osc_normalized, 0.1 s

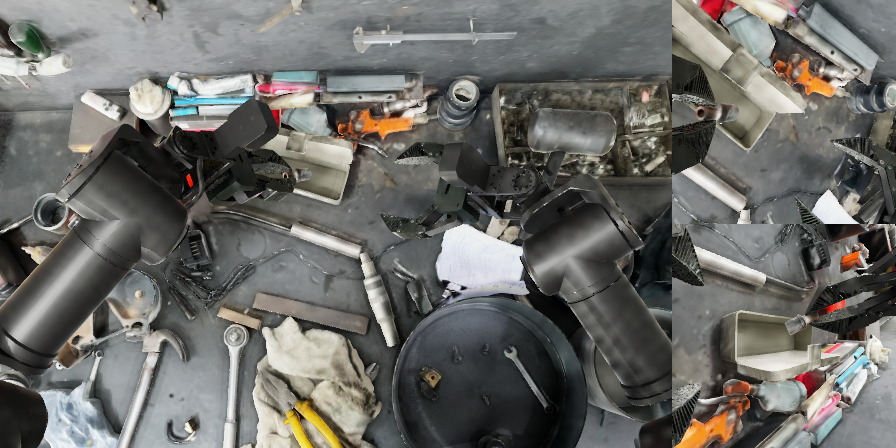R 490 -35 82, 25 75 -62, 95 -32 0, 87. L 508 116 106, 18 -54 -82, -93 -37 4, 14. Camera 231 50 990, 22 -1 -98, -4 -100 0

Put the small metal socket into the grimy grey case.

[0.000, 0.000, 0.000, 0.000, 0.000, 0.000, -0.84, 0.012, -0.061, -0.055, -0.054, 0.016, 0.049, 1.00]
